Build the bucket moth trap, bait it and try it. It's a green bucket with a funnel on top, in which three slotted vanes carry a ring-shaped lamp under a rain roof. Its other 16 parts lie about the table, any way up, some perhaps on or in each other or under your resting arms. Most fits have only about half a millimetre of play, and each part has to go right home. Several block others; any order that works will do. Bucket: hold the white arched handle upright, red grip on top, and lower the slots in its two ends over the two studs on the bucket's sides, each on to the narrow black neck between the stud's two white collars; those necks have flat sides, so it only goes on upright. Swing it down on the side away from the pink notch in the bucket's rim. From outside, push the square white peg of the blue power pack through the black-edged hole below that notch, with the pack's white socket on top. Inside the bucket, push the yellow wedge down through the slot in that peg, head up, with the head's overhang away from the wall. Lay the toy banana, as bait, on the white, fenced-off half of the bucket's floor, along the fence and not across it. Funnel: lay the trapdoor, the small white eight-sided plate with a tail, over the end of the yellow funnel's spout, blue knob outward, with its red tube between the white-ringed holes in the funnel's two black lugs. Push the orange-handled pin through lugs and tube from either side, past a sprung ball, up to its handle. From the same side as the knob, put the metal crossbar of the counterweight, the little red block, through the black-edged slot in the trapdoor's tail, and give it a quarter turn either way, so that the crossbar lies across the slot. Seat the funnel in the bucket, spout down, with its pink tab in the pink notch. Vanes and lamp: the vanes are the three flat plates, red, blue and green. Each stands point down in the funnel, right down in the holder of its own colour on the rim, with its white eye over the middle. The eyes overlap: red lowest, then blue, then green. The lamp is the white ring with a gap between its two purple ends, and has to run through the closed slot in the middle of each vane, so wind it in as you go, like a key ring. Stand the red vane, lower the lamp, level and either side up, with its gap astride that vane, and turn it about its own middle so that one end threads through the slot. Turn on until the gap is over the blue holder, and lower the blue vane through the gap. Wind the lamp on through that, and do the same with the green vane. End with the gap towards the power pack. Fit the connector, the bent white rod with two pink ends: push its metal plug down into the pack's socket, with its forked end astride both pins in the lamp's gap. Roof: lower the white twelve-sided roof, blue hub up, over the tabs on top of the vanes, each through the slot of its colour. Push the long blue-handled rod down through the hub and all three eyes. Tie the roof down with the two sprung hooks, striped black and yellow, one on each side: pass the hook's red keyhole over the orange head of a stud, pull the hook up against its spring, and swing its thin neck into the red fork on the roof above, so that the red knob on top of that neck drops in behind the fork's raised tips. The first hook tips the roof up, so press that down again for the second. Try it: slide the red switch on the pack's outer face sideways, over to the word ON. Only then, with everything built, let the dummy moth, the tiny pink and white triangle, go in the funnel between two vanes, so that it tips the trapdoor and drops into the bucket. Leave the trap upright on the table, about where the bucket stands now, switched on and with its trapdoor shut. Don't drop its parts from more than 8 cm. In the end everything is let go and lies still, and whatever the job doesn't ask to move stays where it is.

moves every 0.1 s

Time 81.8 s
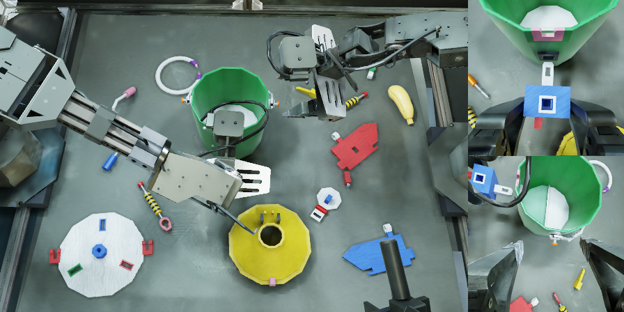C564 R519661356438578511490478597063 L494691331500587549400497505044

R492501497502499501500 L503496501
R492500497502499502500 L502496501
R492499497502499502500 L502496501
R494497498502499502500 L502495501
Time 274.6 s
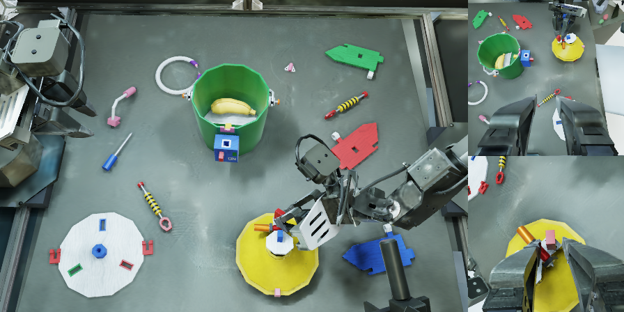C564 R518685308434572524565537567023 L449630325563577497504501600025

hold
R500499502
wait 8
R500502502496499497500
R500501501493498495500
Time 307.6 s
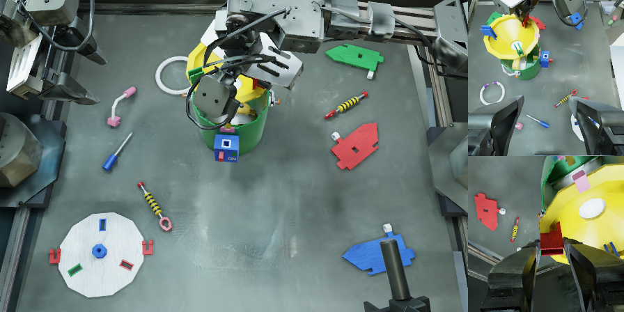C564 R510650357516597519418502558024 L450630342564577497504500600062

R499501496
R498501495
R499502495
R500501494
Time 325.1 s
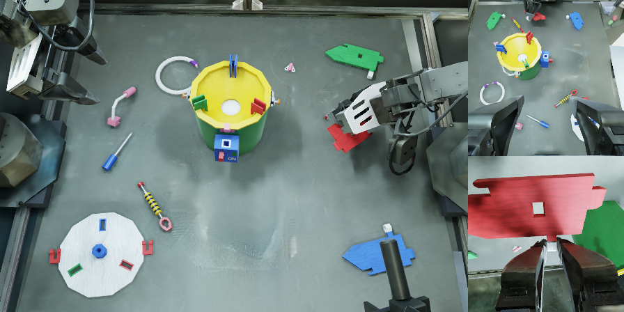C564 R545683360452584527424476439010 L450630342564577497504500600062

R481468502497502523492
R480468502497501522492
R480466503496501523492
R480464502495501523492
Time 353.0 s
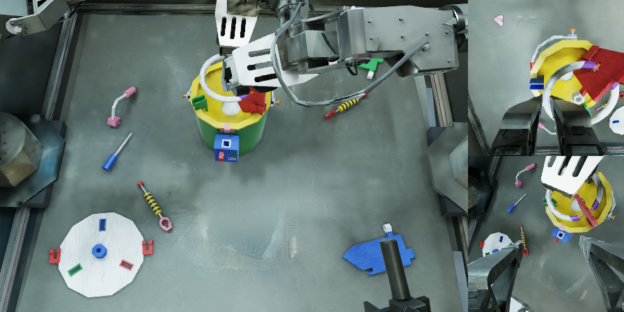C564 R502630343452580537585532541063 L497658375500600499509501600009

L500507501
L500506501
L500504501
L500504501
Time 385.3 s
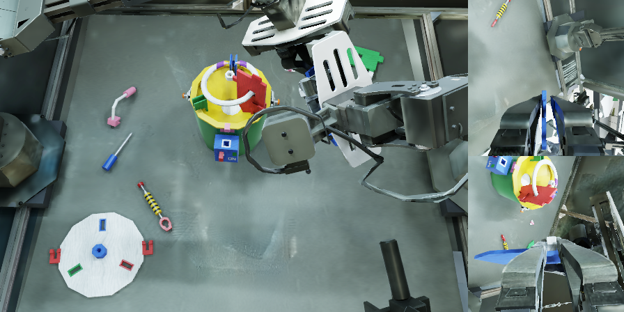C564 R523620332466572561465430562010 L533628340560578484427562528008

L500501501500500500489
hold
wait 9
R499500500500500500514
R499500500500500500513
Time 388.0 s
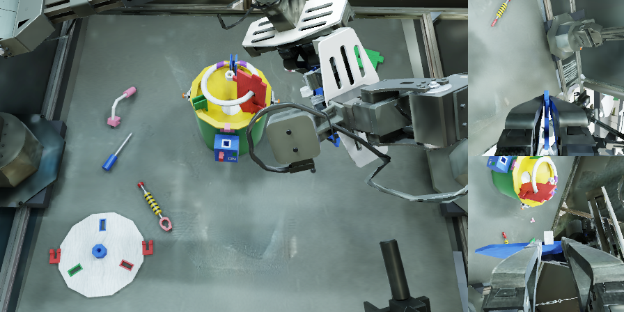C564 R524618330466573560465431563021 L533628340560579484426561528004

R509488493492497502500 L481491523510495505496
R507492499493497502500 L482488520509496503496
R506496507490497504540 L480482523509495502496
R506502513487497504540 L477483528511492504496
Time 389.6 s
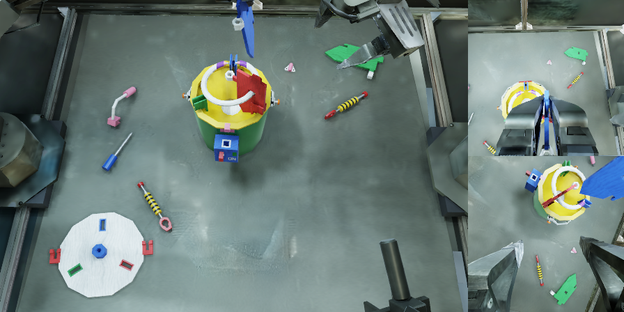C564 R533624353447585499458475587063 L503622373526587542404521517004

R495521521475495504500 L483534522507491516496
R491521522475495504500 L487534519505493514496
R489521522475495504500 L490529516504494511496
R485521522475496505500 L494522512503496507496
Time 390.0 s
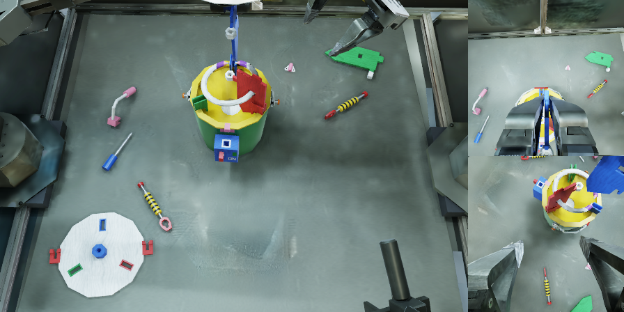C564 R531632363444578471452498588063 L499632378509587549401505511004

R482520523475496506500 L496519509502497505496
R478519523476496507500 L498513508501498503496
R475517524478497508500 L499508507
R480510517484498506500 L499506506
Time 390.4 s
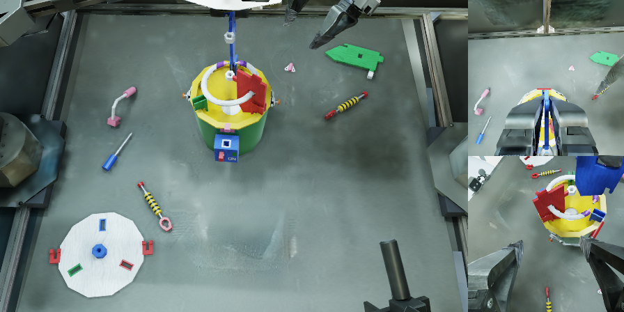C564 R525640372441564450448517584063 L498634379507587549401503510004

R480509514486498506500 L499506506
R478509513487497506500 L499506506
R479510513487497505500 L499506506
R484506511490498504500 L498504505
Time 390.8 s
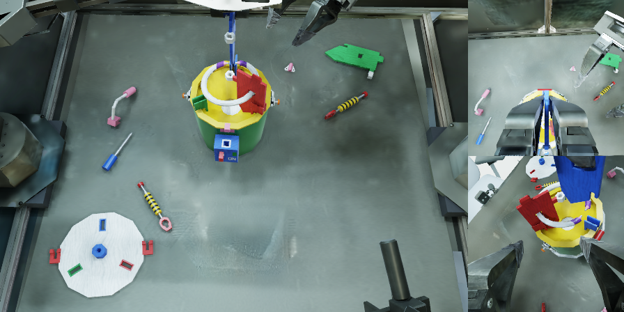C564 R518645376441554440445527579063 L498635380506587549400502509004

R487504509492499504500 L499502503
R488502507493499505500 L500501501
R489501507493499504500
R490500506494499504500
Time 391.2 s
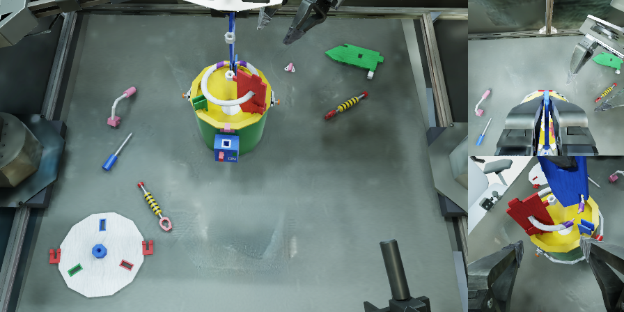C564 R515648379441547435443532576063 L498636380505587550400501509004

R492499504495499504500
R493498505496499504500
R493498504496499503500
R493498505496499503500
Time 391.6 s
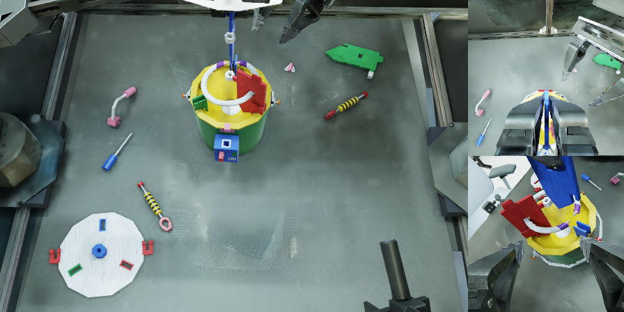C564 R513650380441544432441535573063 L498636380505587550400501509004

R494497504497500503500
R496495502498500503500
R498493501499500503500
R498493500
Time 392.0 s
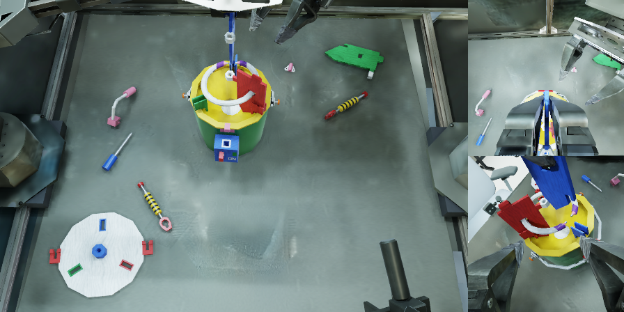C564 R512651381441543431441535572063 L498636380505587550400501509004

R499493501
R498494500
R499495501
R500497500
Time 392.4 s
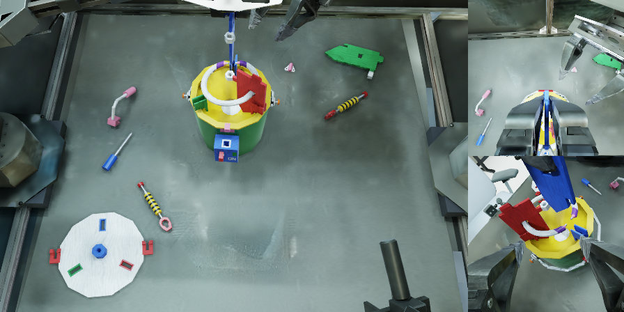C564 R512650381440541431440535572063 L498636380505587550400501509004

R500498500
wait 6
L500502500
L500505500
L500509501501501500496
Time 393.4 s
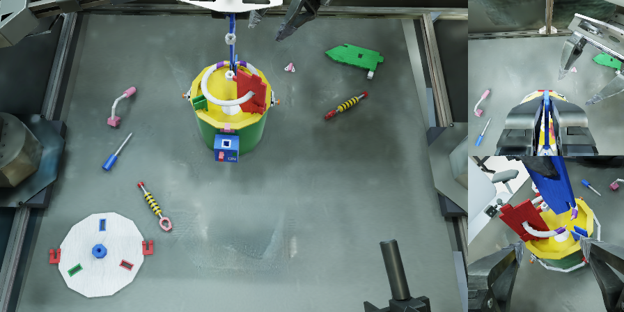C564 R512649381440541431440535572063 L498637380505586550400501509004

L499508501
L498511501
L497512500
L498510499
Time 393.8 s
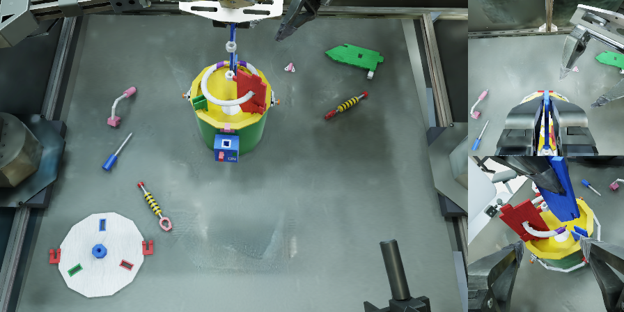C564 R512649381440541431440535572063 L498642381505586551400500509004

L498508500
L498504499
L498503499
L498502499
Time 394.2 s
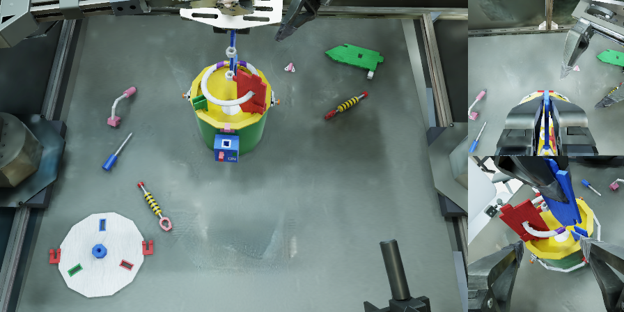C564 R512649381440541431440535572063 L498645381505586551400500509004

L498503499
L498502500
L498501499
L498500500
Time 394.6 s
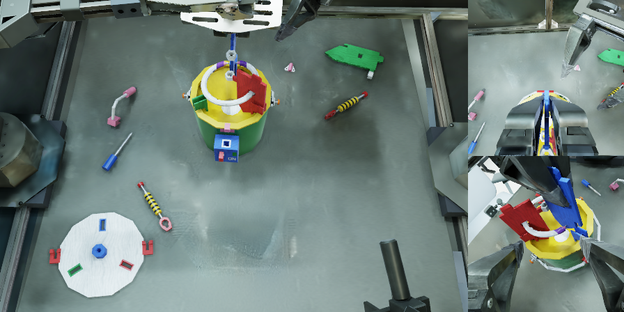C564 R512649381440541431440535572063 L498647381505586551400500509004

L497499500
L497497500
L497497500
L498496500
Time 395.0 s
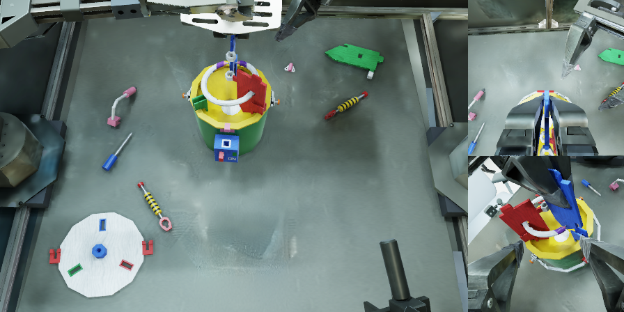C564 R512649381440541431440535572063 L498647381505586551400500509004

L498496500
L499497500
L499498500
hold
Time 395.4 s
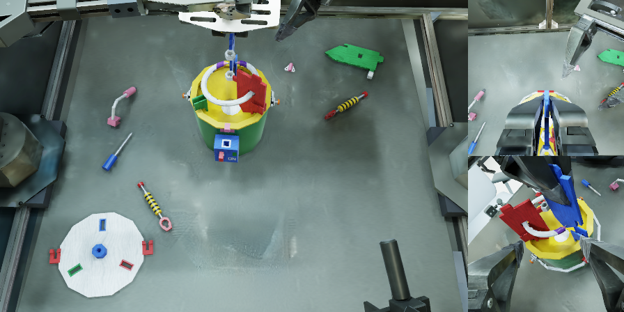C564 R512649381440541431440535572063 L498646381506586551400501509004

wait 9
L500501499
L501502497
L501502497
L501502497
L501502497
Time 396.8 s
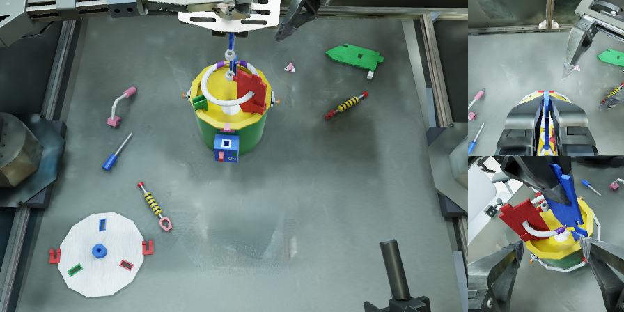C564 R512649381440541431440535572063 L498647381506586551400501509004

L501502496
L501502496
L501501497
L501501498
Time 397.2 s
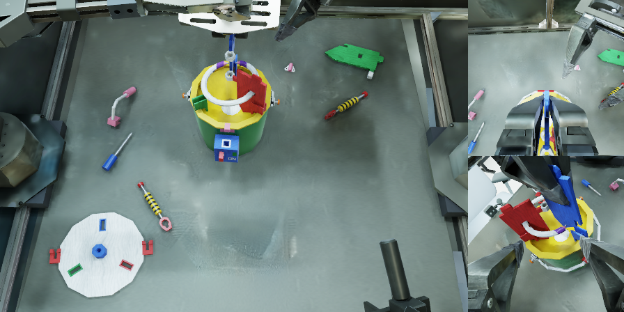C564 R512649381440541431440535572063 L498647380506586551400501509004

L500503499
L500503499
L500502500
L500504499
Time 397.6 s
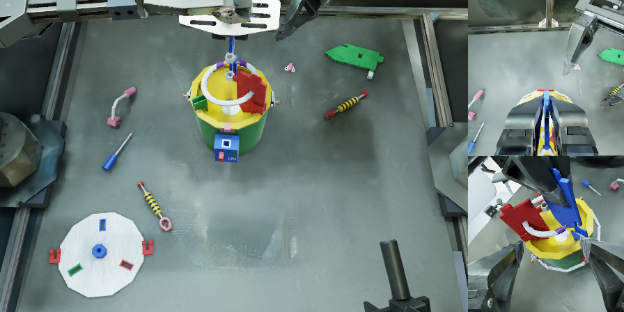C564 R512649381440541431440535572063 L498648380506586551400501509004

L500506499
L501507499
L500507499
L500507500
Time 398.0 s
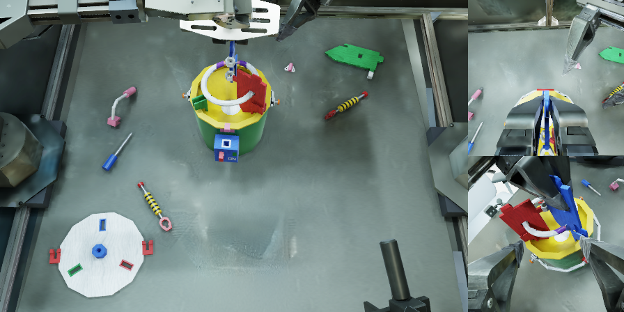C564 R512649381440541431440535572063 L498650380506586551400501509004

L500507500
L499507500
L500507500
L500507500
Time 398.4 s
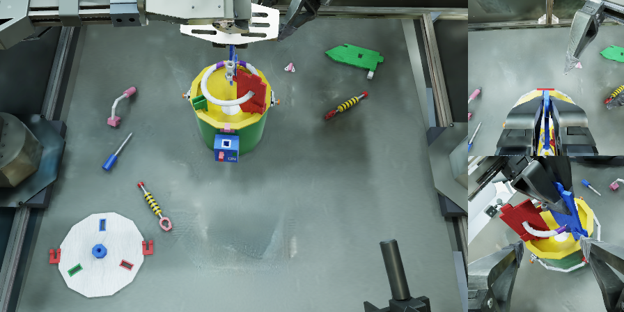C564 R512649381440541431440535572063 L498652379506586551400501509004

L500506500
L500505500
L499504502
L500504502
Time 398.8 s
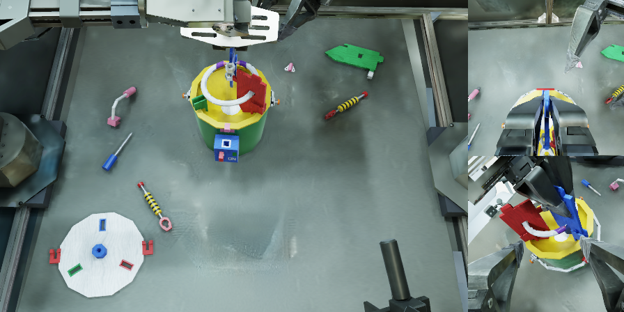C564 R512649381440541431440535572063 L498654379506586551400501509004

L500503504
L500503505
L500504506
L500503506
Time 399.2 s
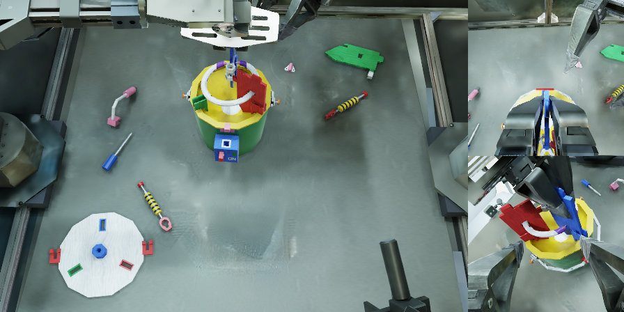C564 R512649381440541431440535572063 L498654380506586551400502509004

L500504505
L500505505
L500508504
L500506504
L500504504
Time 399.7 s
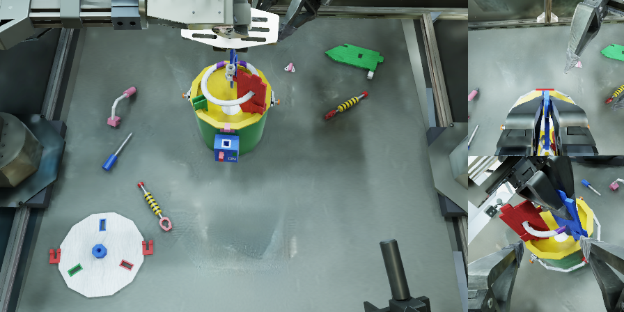C564 R512649381440541431440535572063 L498655380507586551401502510004

L500504504
L500504504
L499505504
L499504504
L499503503
L500503501
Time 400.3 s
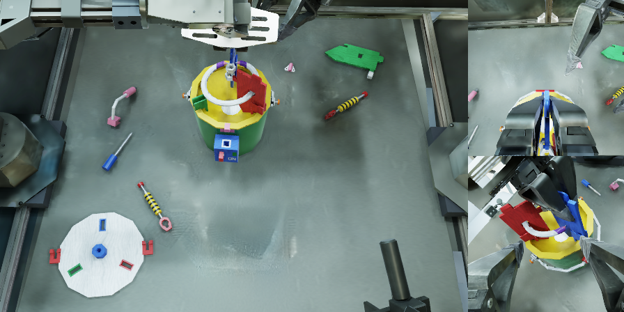C564 R512649381440541431440535572063 L498655380506586551400502509004

L500502501
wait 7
L500502499
L500504498
L499505498
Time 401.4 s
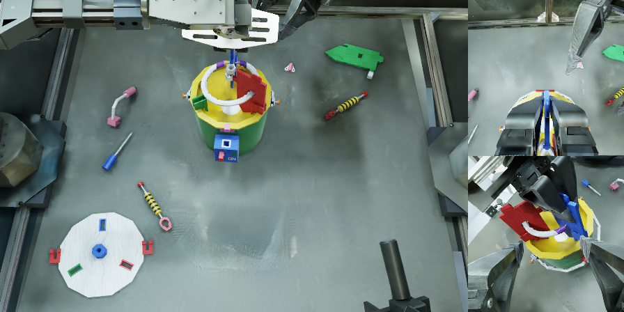C564 R512649381440541431440535572063 L498656380506586551400502509004

L500506498
L500506498
L500507499
L500505499
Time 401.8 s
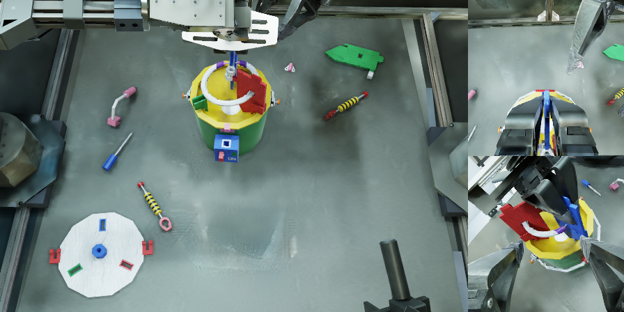C564 R512649381440541431440535572063 L498657380506586551400502509004

L499504498
L500503499
L500503499
L500502498
L500502499
L500502499
L500502499
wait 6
L499501499500500501514
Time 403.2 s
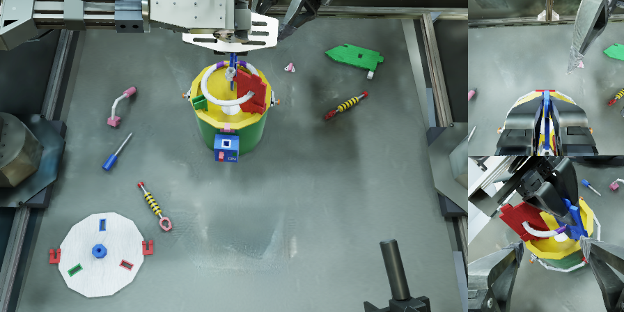C564 R512649381440541431440535572063 L498658380506586551400501509005

L499501499500500501514
L500499500500500500511
L502496499
L502496499
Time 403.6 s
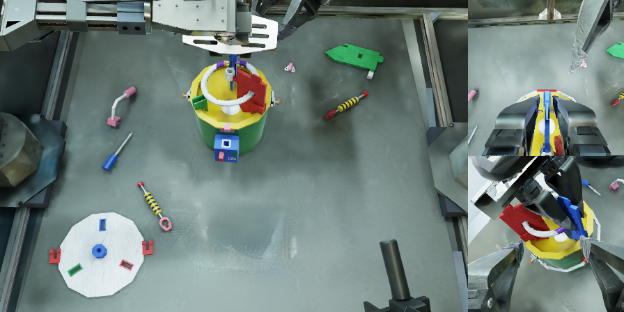C564 R512649381440541431440535572063 L497659380504586551400500509017

L502496500
L501496499
L501497499
L501497500
L501497500
L501497499
L501497500
L501497500
L501497500
L501498500
L501497500
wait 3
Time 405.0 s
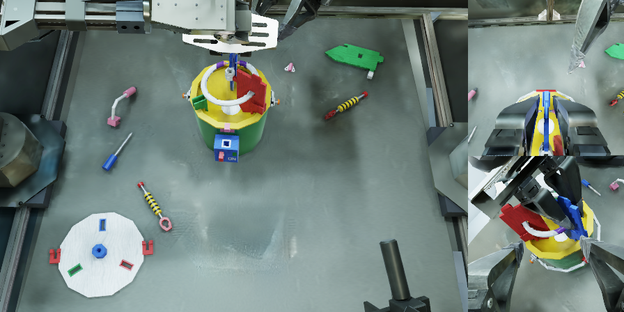C564 R512649381440541431440535572063 L498658380505586551400501509017

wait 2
L499487492499501500500
L499474485
L499477487
L496480487497508500500
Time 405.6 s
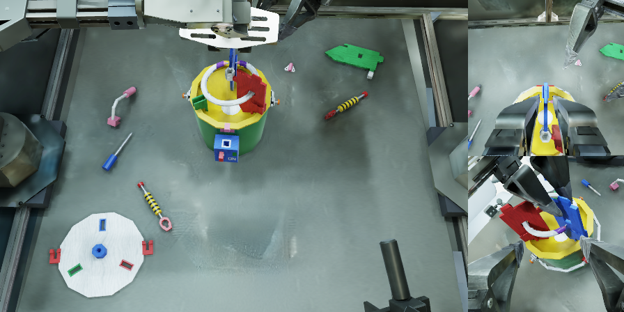C564 R512649381440541431440535572063 L498651377507587550401502511017

L493480489493514500500
L490482492492518499514
L489490496492519500514
L487500501492519501508
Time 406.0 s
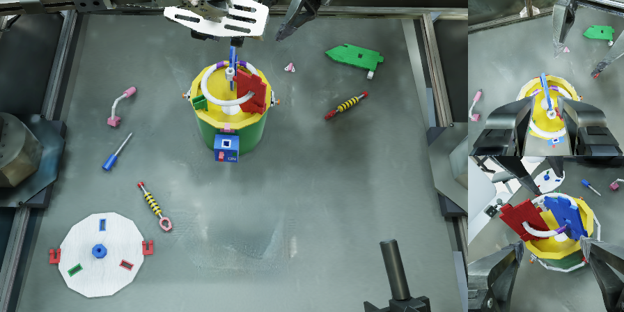C564 R512649381440541431440535572063 L496644373519590539406506534031

L486506501492519501500
L487512500492519501500
L487517500493519501500
L487523499493519502500
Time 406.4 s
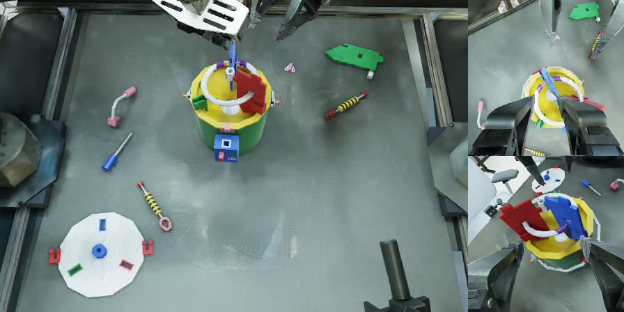C564 R512649381440541431440535572063 L492645372528592526418510556031

L488526500493517502500
L490525499494513502500
L491523500495509502500
R500500499 L492520500496507502500
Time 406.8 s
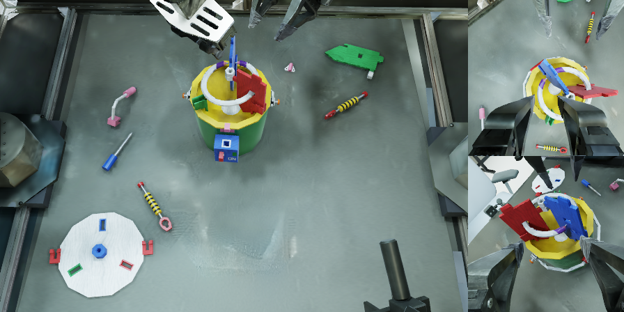C564 R512649381440541431440535572063 L490649372532593516428513568031

L493520500497506502500
R499500499 L494518501497504502500
L494517501497504502500
L494517501497504502500
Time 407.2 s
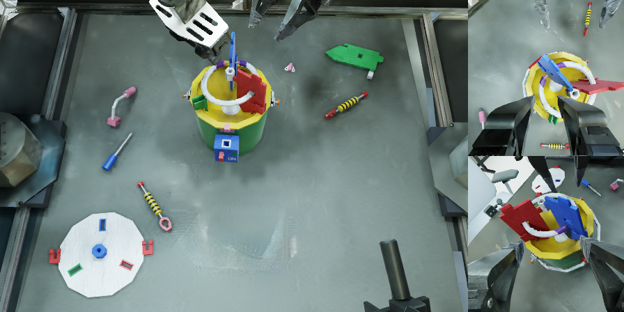C564 R512649381440541431440534572063 L488653371533594511433514573031

L493517501497504502500
L494515502498503502500
L495511502
L496510501
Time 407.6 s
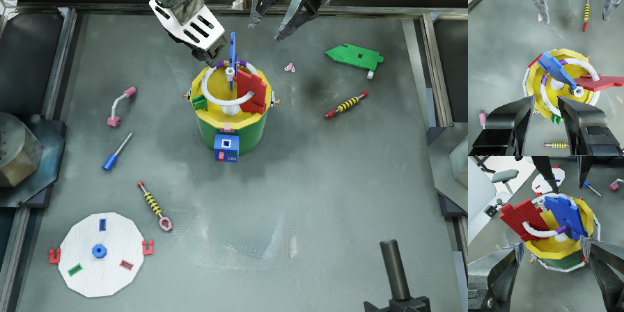C564 R512649381440541431440534572063 L487655371533594509436515575031

L497510501
L497510501
L498508501
L499506502
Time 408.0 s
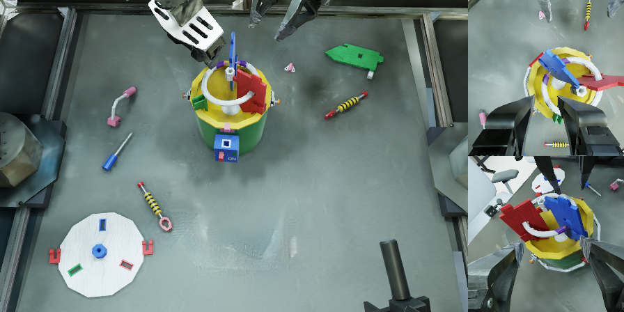C564 R512649381440541431440534572063 L487656372533594509436515575031

L499506501
L500504500
L500502500
hold
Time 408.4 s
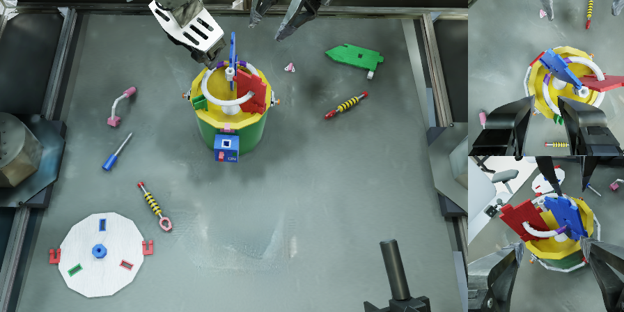C564 R512649381440541431440534572063 L487657372532594509436515575031

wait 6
L502506501
L503511501
L504512502
L503508501
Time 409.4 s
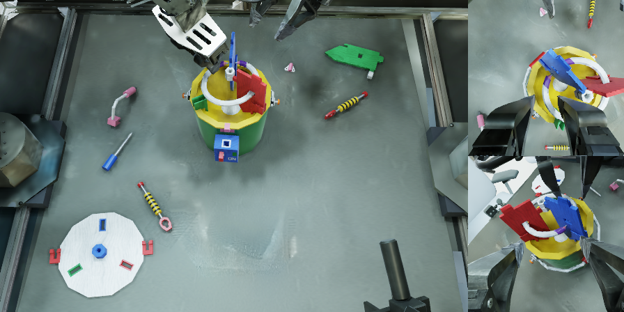C564 R512649381440541431440534572063 L488660372531595508436515575031

L503507501
L503507501
L503508502
L503507501
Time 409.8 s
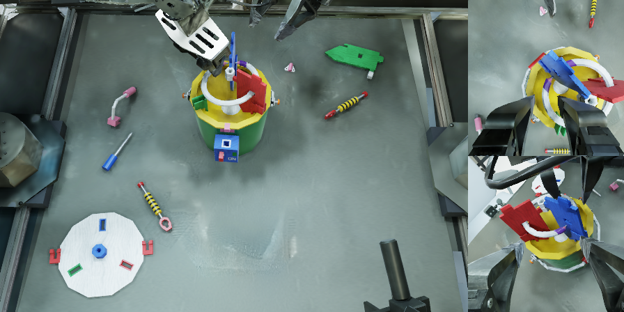C564 R512649381440541431440534572063 L488663372531595508436515575031

L503506501
L502506501
L501504500
hold
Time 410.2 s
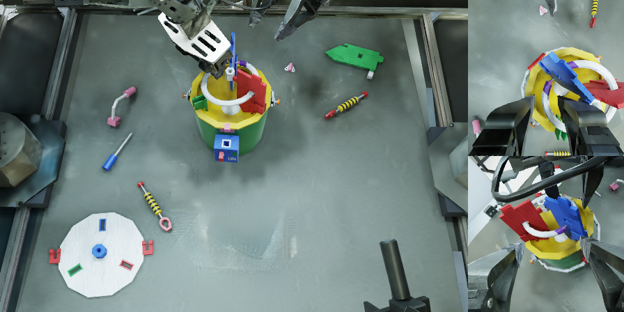C564 R512649381440541431440534572063 L489664372531595508436515575031

hold
hold
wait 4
L500500501500499499468
L500501500500500499468
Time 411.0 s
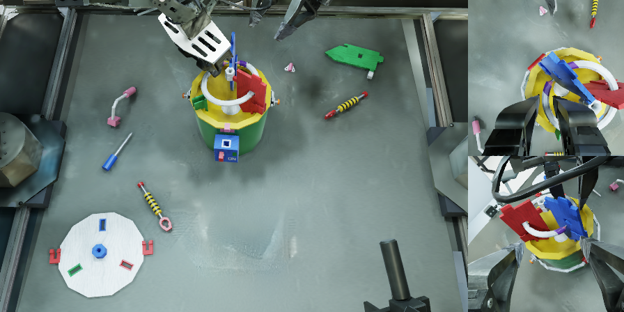C564 R512649381440541431440534572063 L489665373532594509436515575014

L500500500500500500482
L500498500500500500491
L500499500500500500491
L500498499500500500491
hold
L500498499
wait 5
L500495500502500503491
L500491500505501507491
